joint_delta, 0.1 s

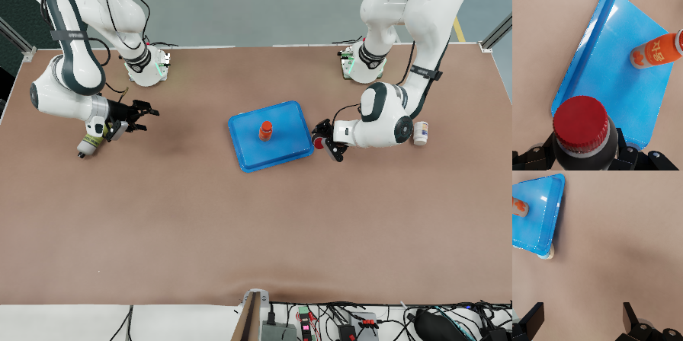R joints -16 -10 16 -146 41 114 -50, 361 -384 188, -23 56 -80, 35 -72 -60, 87. L joints -1 11 -20 -127 -33 122 47, 419 253 150, -35 -43 -83, -61 -57 55, 61. Camera 864 33 1038, -33 -2 -94, 0 100 -2

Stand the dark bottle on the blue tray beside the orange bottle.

R476499487514452482561499 L498436482431446550545460
